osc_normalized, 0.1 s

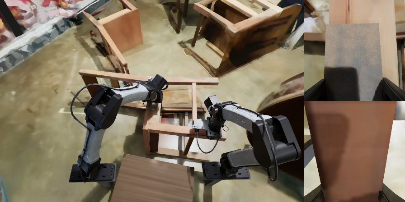R 177 -268 347, -2 -1 -100, 99 -15 -2, 43. L 405 22 366, 51 -5 -86, -12 -99 -1, 61. Camera -176 20 1202, 55 1 -83, -1 -100 -2

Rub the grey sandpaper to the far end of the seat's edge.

[0.000, 0.000, 0.000, 0.000, 0.000, 0.000, 1.00, -0.078, 0.013, 0.009, 0.002, 0.029, 0.001, 0.61]
